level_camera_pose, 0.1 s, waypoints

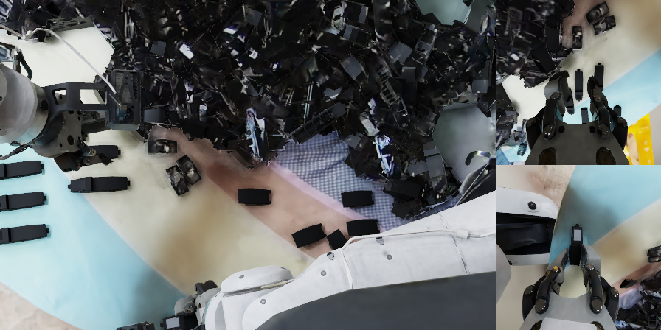R -66 971 43, -35 94 4, -21 -12 97, 23. L -196 944 274, 42 91 3, 7 0 -100, 31. Camera 990, 0 97 25, 100 0 0
R484743261465594504479488597023 L451736318542591503507500400031

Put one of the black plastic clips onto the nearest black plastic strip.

R484744262467594492479501598000 L451736318542591503507500400032
